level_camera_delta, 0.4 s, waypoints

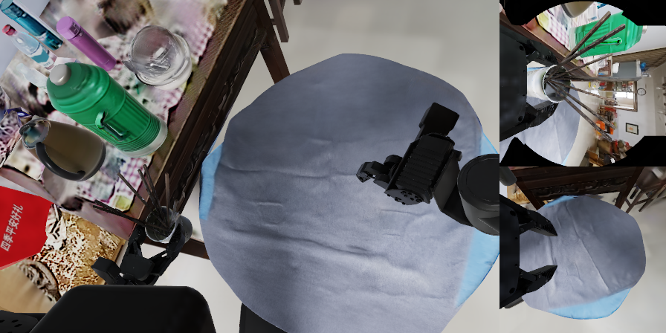R 48 773 226, -21 96 20, 81 29 -51, 75. L -467 768 185, 26 33 91, 96 0 -27, 84. Camera 1062, -29 89 35, 95 31 0

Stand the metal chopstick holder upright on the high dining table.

R500500500500500500499 L346478568499467501459
